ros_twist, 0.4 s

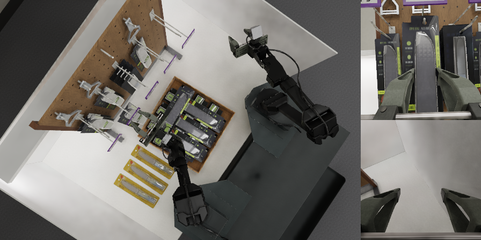R 288 -433 272, 75 -35 -56, -48 -87 -9, 69. L 428 99 366, 91 -1 42, 0 -100 -2, 38. Camera 251 54 1436, 3 -4 -100, -82 -57 0

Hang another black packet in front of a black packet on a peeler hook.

right_twist: {linear: {x: 0.000, y: 0.000, z: 0.000}, angular: {x: 0.00, y: 0.00, z: 0.00}}
right_gripper: {position: 0.069}
left_twist: {linear: {x: 0.094, y: -0.001, z: -0.010}, angular: {x: -0.01, y: -0.07, z: 0.01}}
left_gripper: {position: 0.000}
